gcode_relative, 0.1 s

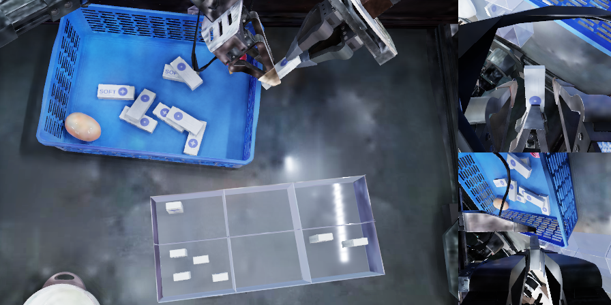R 272 -117 185, -29 70 -66, -40 -71 -58, 8. L 258 -84 171, -41 -71 -58, 82 0 -58, 39. Camera 1 0 729, 24 -4 -97, -1 -100 4

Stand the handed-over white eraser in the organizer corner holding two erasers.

T1 G91 G1 X1.7 Y-1.6 Z1.2 A-0.2 B-0.2 C-0.1 S0.0
T2 G91 G1 X1.8 Y6.4 Z8.7 A0.0 B0.0 C0.2 S40.1
